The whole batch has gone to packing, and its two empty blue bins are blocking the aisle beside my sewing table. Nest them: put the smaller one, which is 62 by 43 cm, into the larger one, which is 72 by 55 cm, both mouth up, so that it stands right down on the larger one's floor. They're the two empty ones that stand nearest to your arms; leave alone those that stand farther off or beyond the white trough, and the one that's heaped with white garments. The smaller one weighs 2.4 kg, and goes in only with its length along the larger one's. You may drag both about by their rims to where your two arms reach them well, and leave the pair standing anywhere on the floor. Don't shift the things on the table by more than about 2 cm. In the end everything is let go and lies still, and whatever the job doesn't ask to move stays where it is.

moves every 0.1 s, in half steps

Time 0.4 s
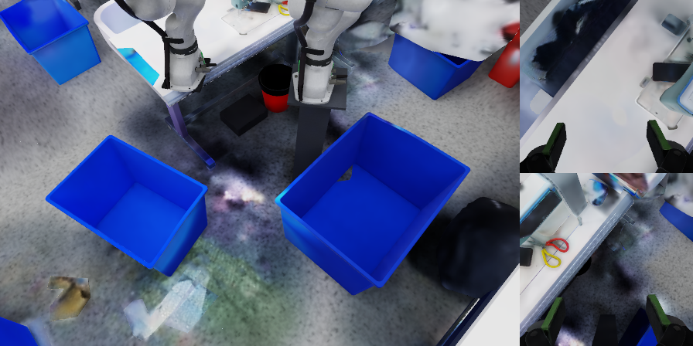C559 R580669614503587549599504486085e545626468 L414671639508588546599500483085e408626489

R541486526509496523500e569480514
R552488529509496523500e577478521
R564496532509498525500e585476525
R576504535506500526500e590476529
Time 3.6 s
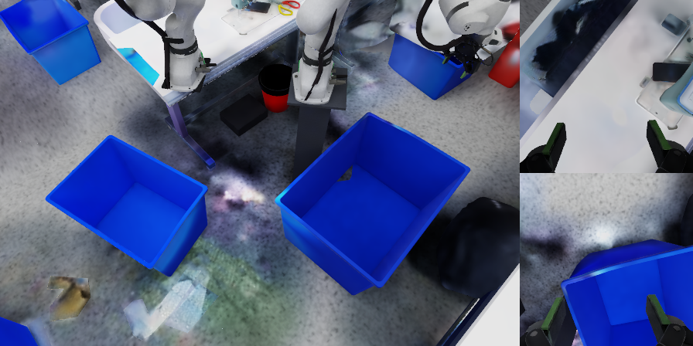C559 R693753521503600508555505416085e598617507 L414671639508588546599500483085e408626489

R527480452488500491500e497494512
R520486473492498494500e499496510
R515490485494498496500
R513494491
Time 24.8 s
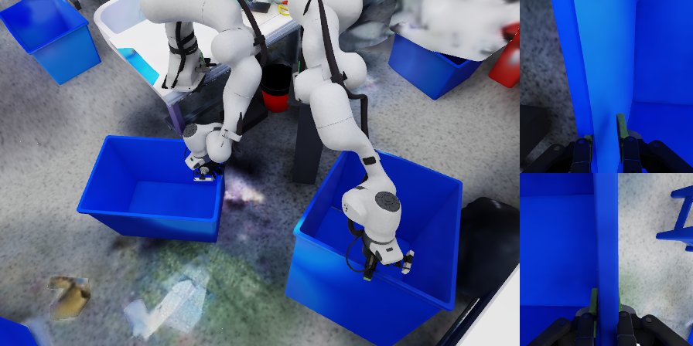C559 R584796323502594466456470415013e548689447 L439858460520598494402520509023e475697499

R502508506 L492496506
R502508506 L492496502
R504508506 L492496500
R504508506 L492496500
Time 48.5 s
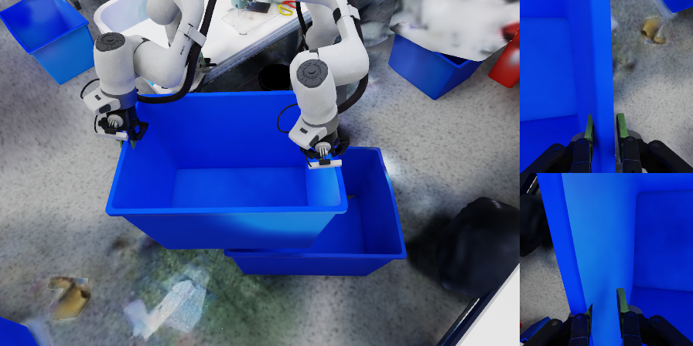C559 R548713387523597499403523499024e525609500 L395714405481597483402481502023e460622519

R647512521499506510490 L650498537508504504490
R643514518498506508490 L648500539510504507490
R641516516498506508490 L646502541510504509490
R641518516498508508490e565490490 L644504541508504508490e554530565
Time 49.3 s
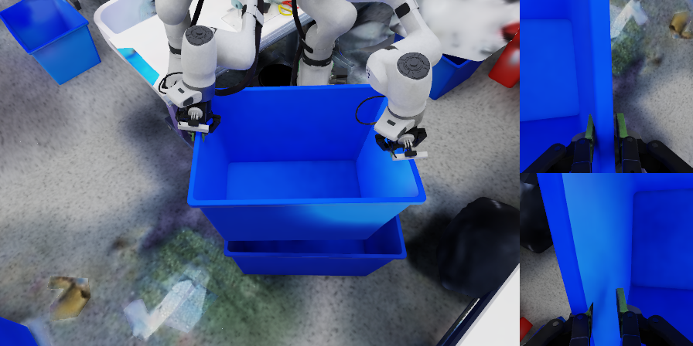C559 R601717396520598500402520500023e540607494 L448718413483597483401483501022e473626539

R609608522494506504490 L610594543507504510490
R595632522496506502490 L598618544507504510490
R567658522496506500490 L567644546507504510490
R547674523496504500490 L545658545505502510490e546568495
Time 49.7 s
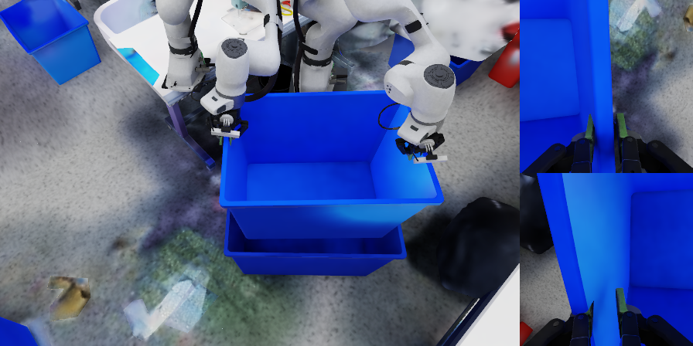C559 R618730401519598500402519500022e543612485 L465731419483597485401483502022e478632543

R521684523494504500490e523564411 L521670543505502510490e543568485
R504688526494504500490e531568416 L504676542504502508490
R494688526494504500490 L494678536504500508490
R492684528494502500490 L490678531504500506490
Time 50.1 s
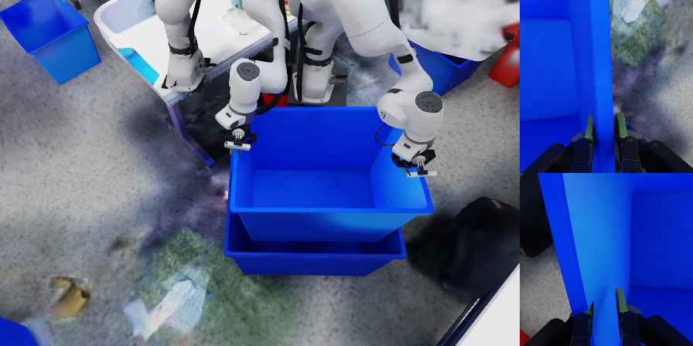C559 R623757406519598501402519502023e547622471 L470757426481597485402482503022e484641541

R492682528494502500490 L488678525504498506490
R495680524494500500490 L491678519504498506490
R495672518492500500490 L491672510504498506490e524596435
R497662514492500498490 L492666504504496504490e518598433
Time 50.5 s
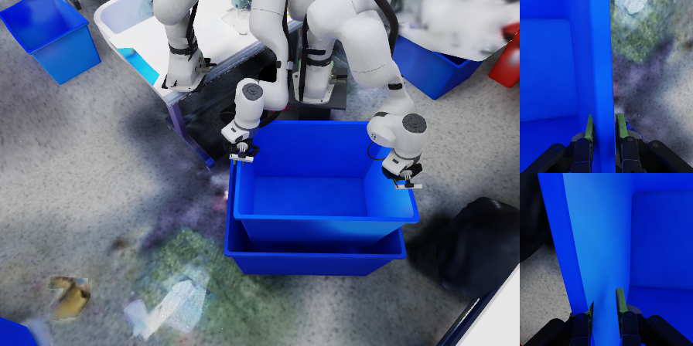C559 R624784410518598501402518503023e555637459 L471783432480597486402480504022e489653536

R495646510492500498490 L490654497
R494632508492500498490 L490642495
R494612506492500498490e528590468 L488624495
R492598506492500498490e518582475 L488612495
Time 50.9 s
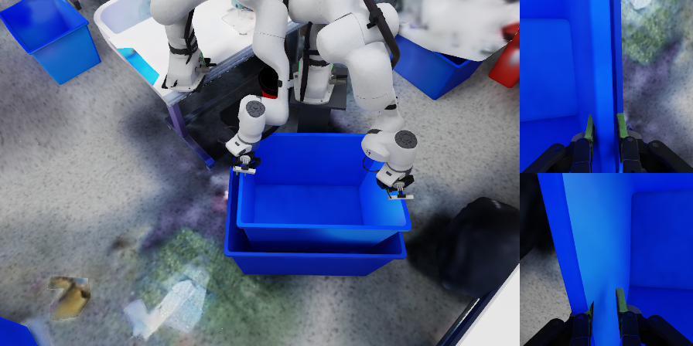C559 R625808412517599500401517503022e563654452 L472806433479597485402479504022e491668529

R490578505494500496490 L486592497
R490562505494500496490 L484578499
R490542507494500496490 L484558499
R489528509494498496490 L486542499
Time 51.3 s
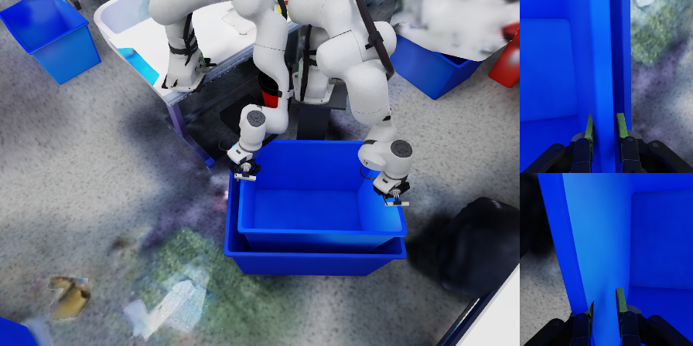C559 R625819411517599500401517503022e564664449 L472817432479597485402479504022e491676526

R491510512494498496490 L486526501
R489500513494500496490 L486516505
R489494515494500496490e494490502 L486510507
R487492515494500496490 L483506509
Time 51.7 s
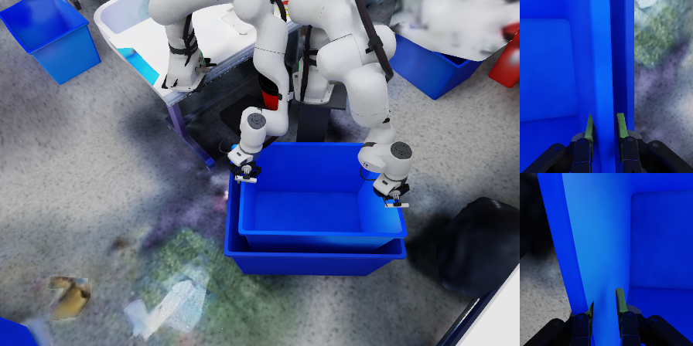C559 R625821410517599499401517503022e564667449 L472819431479597484402479504022e491679525

R487490517496498496490 L483506511e493488482
R487490517496498494490 L483504511
R491488517496498494490 L487502511
R495486514498498494490 L493498512
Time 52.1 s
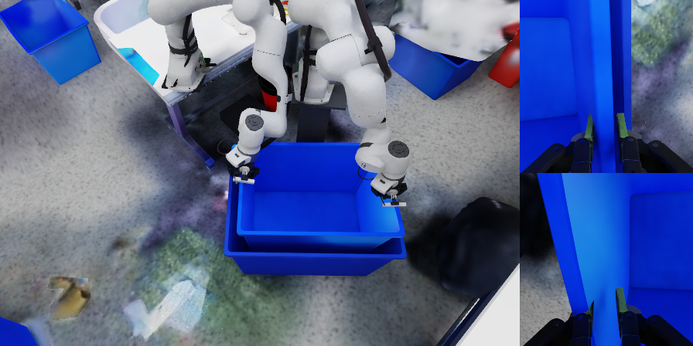C559 R623822411516599498401516503022e563667449 L470820431479597485402479503022e490679523

R501484510498498494490 L499494510
R506482504 L504492508
R506482500 L504490506
R502486498 L502492506
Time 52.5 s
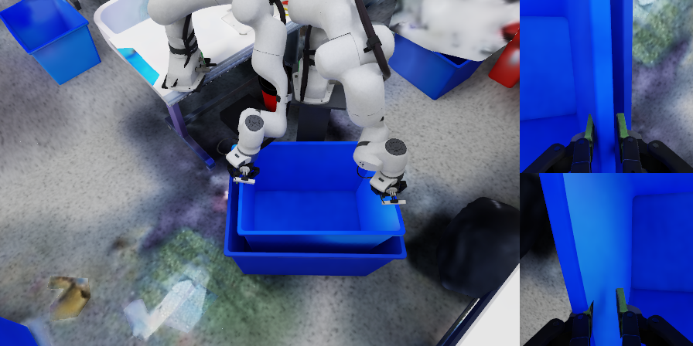C559 R623820413519598498402519502023e563666449 L470820431479597486402479502023e490678522

R500492498 L500494508
L498496508
L498500508
R498504498 L498502506
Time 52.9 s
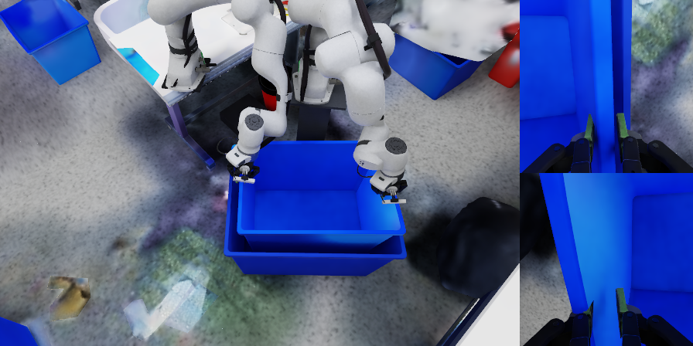C559 R623819413519598497402519502023e563665449 L470819432479597487402479502023e490677522

R500504498 L498502504
R500504498
R502504498
R502504498
R502504498
R502504498
R502504498
R502518498 L500514502
R502530498 L500528502
R502552498 L500548500
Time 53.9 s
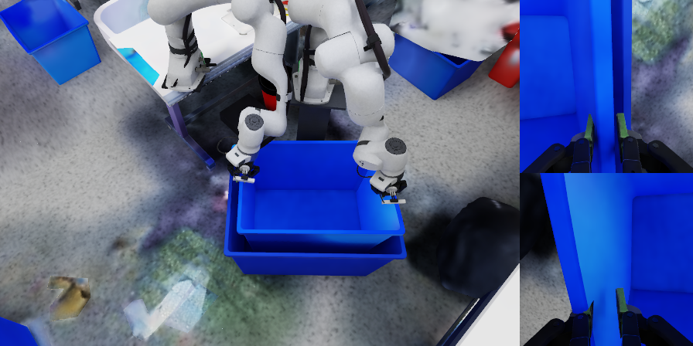C559 R623820413519598498402519502023e563666449 L470820433479597488402479502023e490678522

R500570496 L498568496
R502584494e497586490 L499582488
R502592492e492596492 L499592480
R501594488 L497596476494498502490
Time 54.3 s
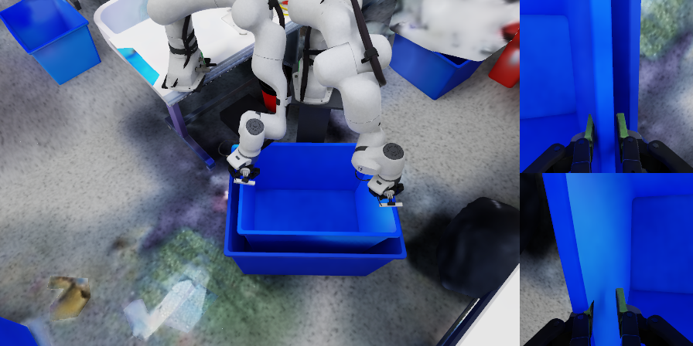C559 R623828414518598499402519503022e562673448 L470827436479597490402479503023e489682521

R503592486 L499598476492498500490
R505590484 L501598476492498500490
R505590486e482602503 L501598476492498500490
R505586490e478602507 L501594476492498500490e473586474
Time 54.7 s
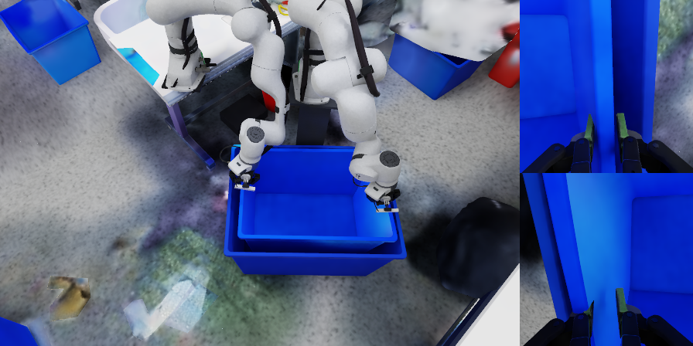C559 R623840413518598499402518503022e562685447 L470839435478597490402479503023e487692518

R504580492 L501588478494498500490e471580474
R502572492 L499578480494498500490
R502562494 L499568480494498500490
R504552496e477568511 L499558482494498500490
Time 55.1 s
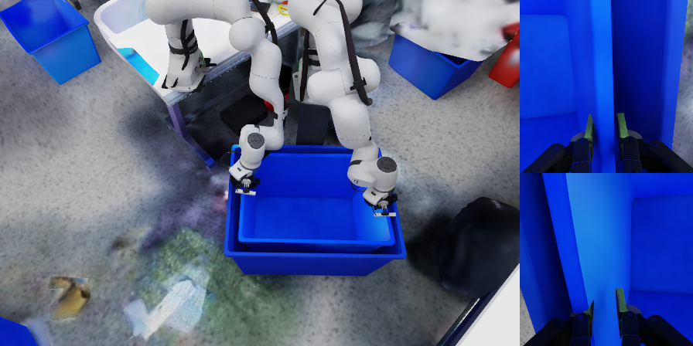C559 R623848413518598498402518503022e559695448 L470847434478597490402478503023e485699516

R504546498e473562510 L501552484494498500490
R504542500 L499548486494498500490
R502536500 L497540488e481536485
R502534502 L497540488494498500490e481534483
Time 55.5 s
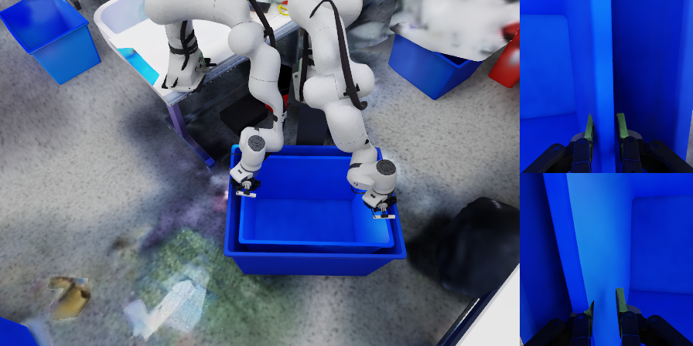C559 R623852412518598498402518503022e557699449 L470850434478597489402478503023e484702515

R502534506e481544511 L499538488
R504534508e479546513 L499540488
R502530508 L497536488
R502528508 L497532490
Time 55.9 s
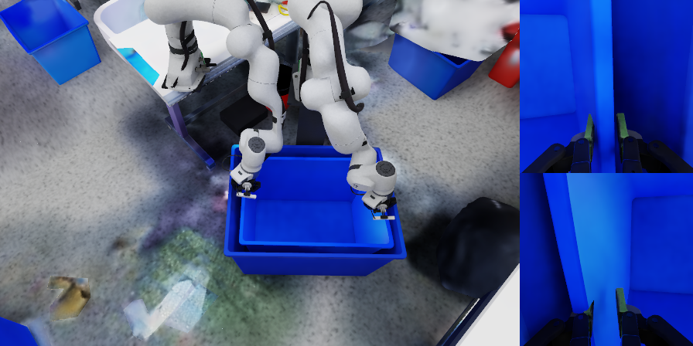C559 R623854411518598498402518503022e555703450 L470853434478597489402478503023e483703513

R502524508 L496528492
R503520510 L498524492
R503518510 L498522492
R503516512 L498520492
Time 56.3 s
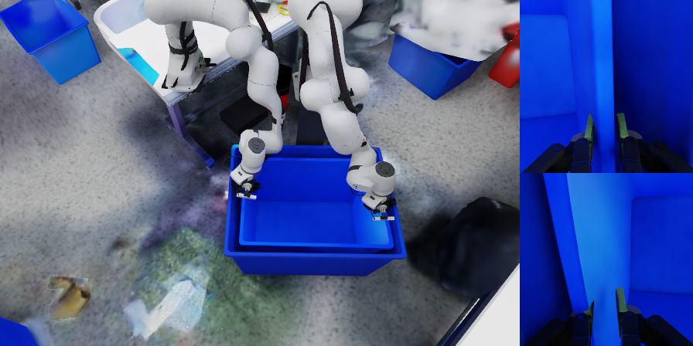C559 R623855411518598497402519502022e555704450 L470854433479597488402479503023e482705513

R501516512 L496516494
R499512510 L496510494
R501508510 L498506496
R501506510 L498506496
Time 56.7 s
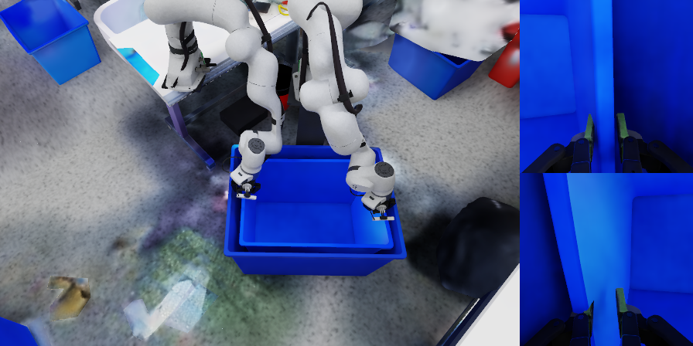C559 R623856411519598497402519502022e554706450 L470855433478597487402479503023e481706513

R502504508 L498504498
R502504508 L498504498
R502502508 L500504498
R502502506 L500504498
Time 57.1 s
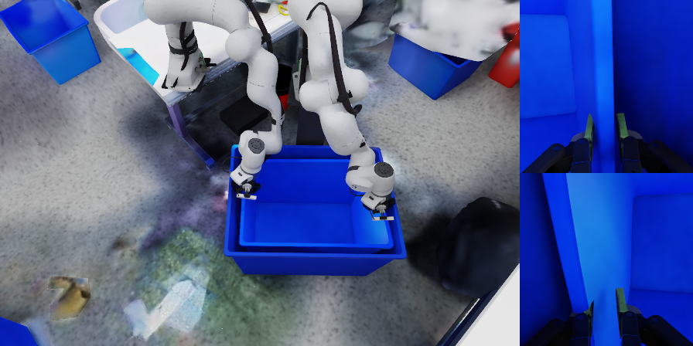C559 R623857412519598497402519501022e554706451 L470856433478597487402479502023e481706513

R502502506
R502500504
R502500504
R502500504
R502500504
R502500504
R502500502
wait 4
R502496502500502500514 L502498500500500500514
R502492502500502500508 L502494500500500500508
R500482504500502500508 L504484502500500500508
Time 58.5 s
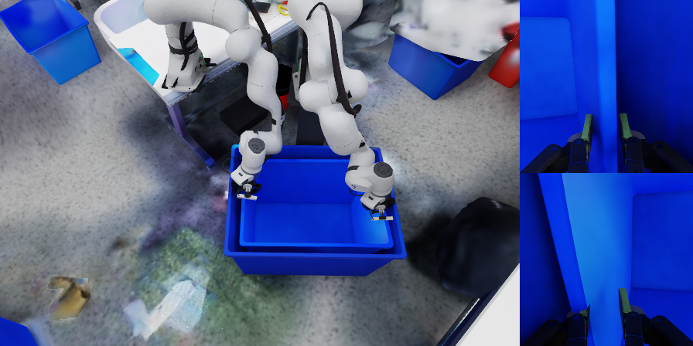C559 R623857412519598498402519502029e554706451 L471855432479597485402479502028e481707513

R500472502 L499478510
R492450502e481450485 L501456520
R486430501e473430482 L506432526
R474396502498496506500 L516392535506502500500
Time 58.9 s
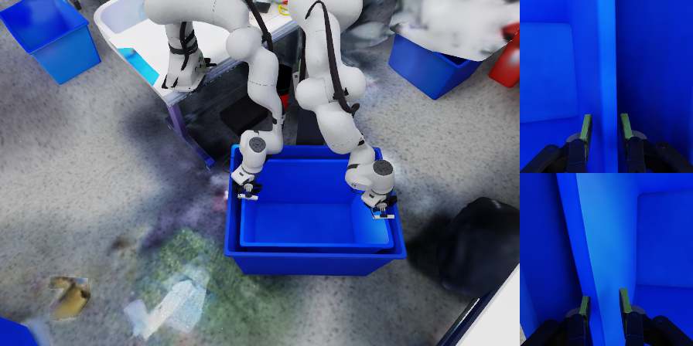C559 R624850412523597498403523504030e550701449 L472852429479596483402479502031e482704514

R462372506500496508500 L521358547508504500500
R447356511499496512500 L525336560510504501500
R437350514499496514500 L524328572512504499500
R433358518499496516500e440350502 L505340584516506501500
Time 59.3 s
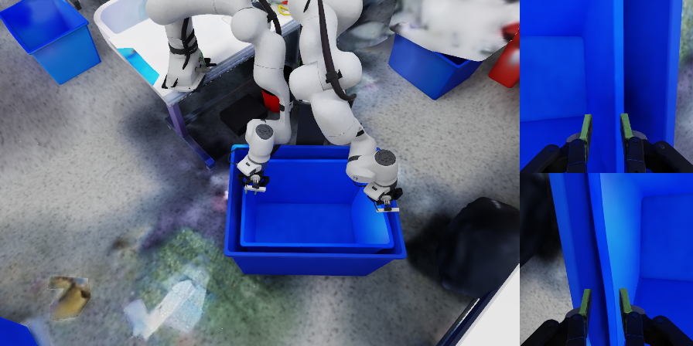C559 R623830411526597498403526504030e543685447 L481831427481596478402481501031e488689519

R431368522499496516500e441362513 L487356591518506503500
R439398522499496516500 L473390589520506505500
R443426521499496516500 L465416584520506505500
R453462517499496516500 L459450578518506505500
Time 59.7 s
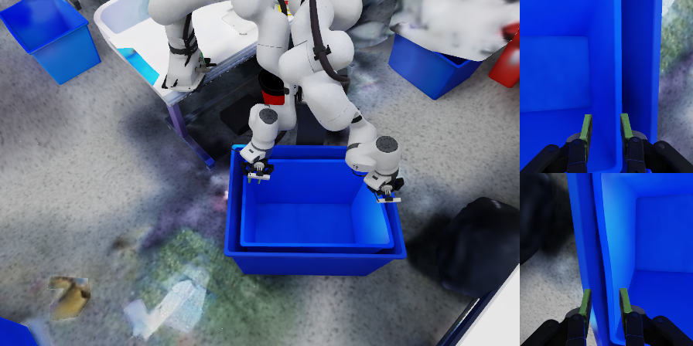C559 R619813412525597498403525503030e535670449 L485815430482596479402482501031e491675525

R463486514499498514500 L456474570518506505500
R469502508499498514500 L456490566516506507500
R474508504499500512500 L456496562516506507500
R474510500499500512500 L461498558516506505500
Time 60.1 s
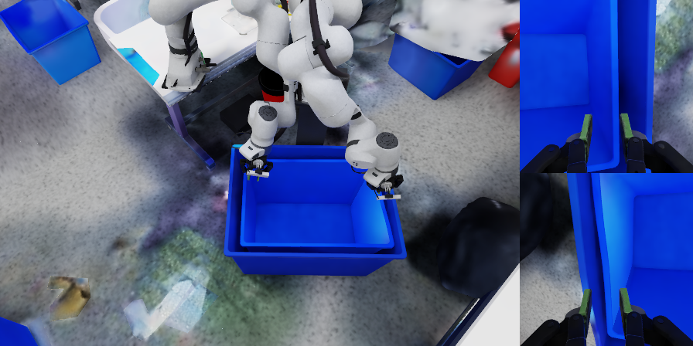C559 R618811414524597499403524502030e535667449 L484813432481596481402481501031e491672526

R474510498497500512500 L463496556516506505500
R478506497497500510500 L467494548512506505500
R484504497498500508500e502496500 L472494536508504502500
R488502497 L477496523504504502500
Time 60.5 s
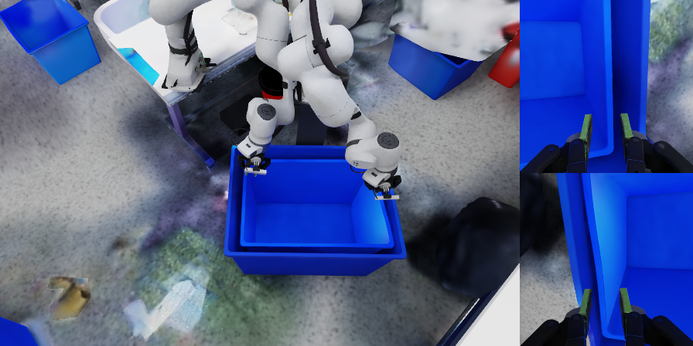C559 R615812414520598498402520503030e535667449 L481812438479597486402479502031e491669527

R494502498 L483498511
L492502502
L498504498
L502504496
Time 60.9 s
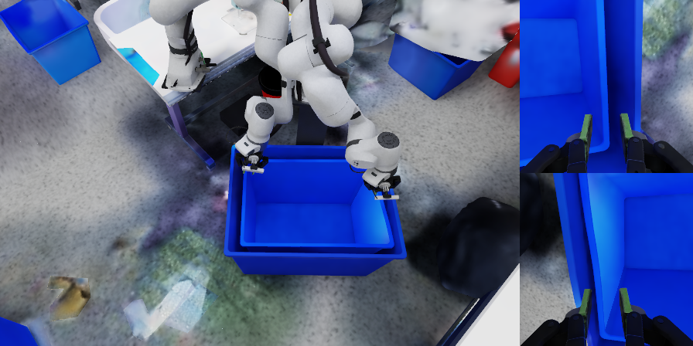C559 R614812413519598498402519502030e535667449 L479812439479597487402479503031e491668528

L504504496
L504504496
L504504496
L504504496
L504504496
L504504496
L504504496
L502504496
L500504496
L498504496
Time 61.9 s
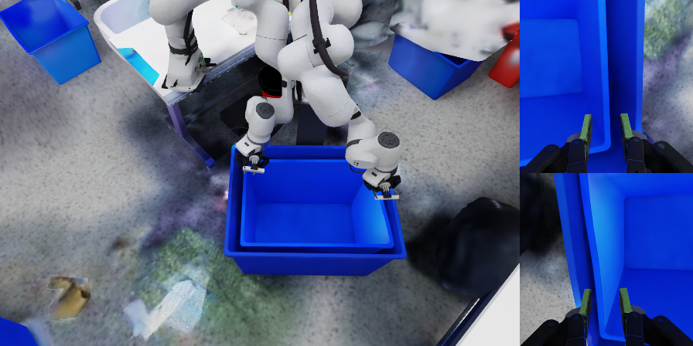C559 R615812413519598498402519502030e535667449 L480812439479597487402479503031e491668528

L498506498
L498506498
L498504496
L498504496
L498502496
L498502496
L498502496
hold
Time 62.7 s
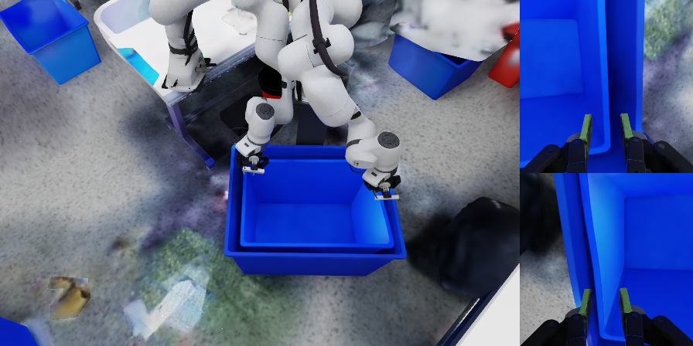C559 R615812413519598498402519502030e535667449 L479812439479597487402479503031e491669528

hold
hold
hold
hold
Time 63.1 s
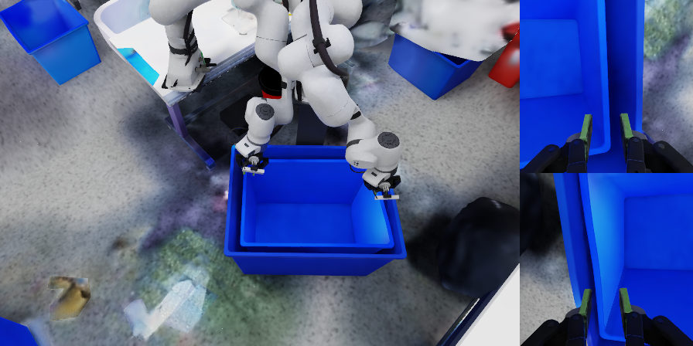C559 R615812413519598498402519502030e535667449 L479813438479597487402479503031e491669527

done
